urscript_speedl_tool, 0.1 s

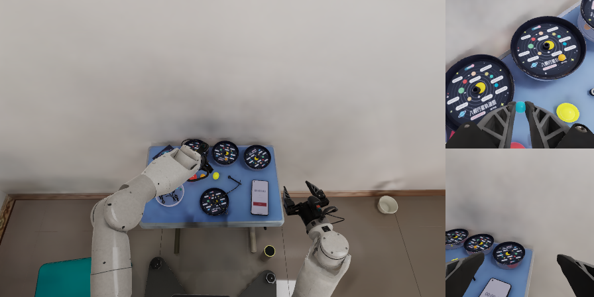R 280 952 388, -24 27 93, 97 -1 26, 82. L -61 1114 576, 24 86 46, 80 9 -59, 11. Camera 1197, 2 87 50, 100 -2 0

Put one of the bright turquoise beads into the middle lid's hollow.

speedl(in_tool([0.000, 0.000, 0.000, 0.00, 0.00, 0.00]), a=5) # right
rq_move(0) # right
speedl(in_tool([0.126, 0.047, 0.073, 0.22, 0.36, -0.18]), a=5) # left
rq_move(245) # left
